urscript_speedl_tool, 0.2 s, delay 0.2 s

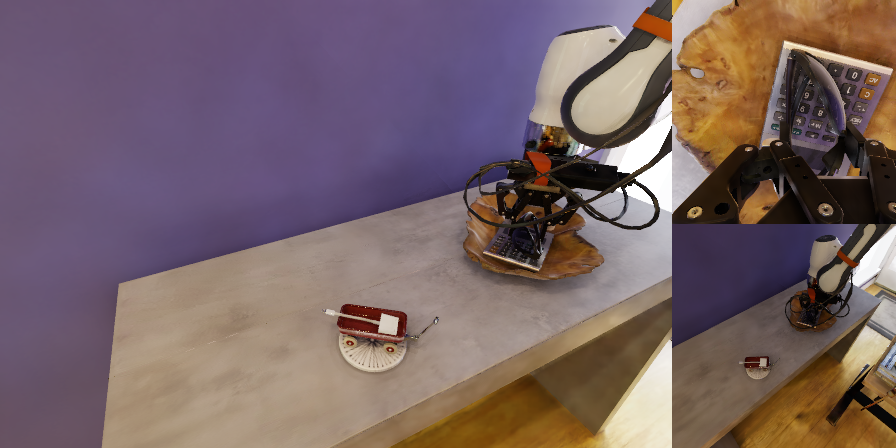R 355 391 563, 1 100 -2, -91 2 40, 48. Camera 453, -2 54 84, 100 3 0

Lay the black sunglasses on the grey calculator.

speedl(in_tool([-0.003, -0.002, 0.000, 0.00, 0.00, 0.00]), a=5)
rq_move(231)
